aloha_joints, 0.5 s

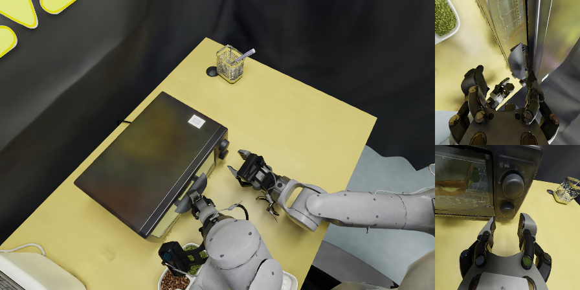R joints -98 -73 64 -104 -91 33 10, 436 -183 96, 97 -9 -24, -5 -98 18, 49. L joints 11 -63 2 -111 -120 17 70, 425 1 184, 54 -20 -82, 77 -28 57, 83. Camera 327 67 765, 25 -36 -90, -83 -56 0
[0.186, -1.098, 0.030, -1.939, -2.091, 0.302, 1.224, 0.69, -1.711, -1.274, 1.116, -1.818, -1.581, 0.575, 0.183, 0.40]

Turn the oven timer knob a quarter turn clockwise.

[0.170, -1.098, 0.046, -1.939, -2.096, 0.295, 1.220, 0.70, -1.642, -1.214, 1.035, -1.657, -1.849, 0.629, 0.149, 0.41]
